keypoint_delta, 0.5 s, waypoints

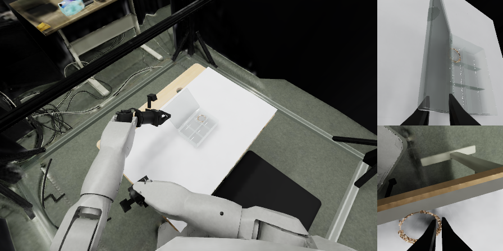R -175 851 141, -10 98 14, -58 -18 80, 6. L -101 761 474, 74 53 41, 67 -52 -54, 21. Base. Camera 865, 0 87 48, 100 0 0

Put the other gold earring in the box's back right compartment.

R499436501491498506498500495 L500500500503498497497502502 B500500500
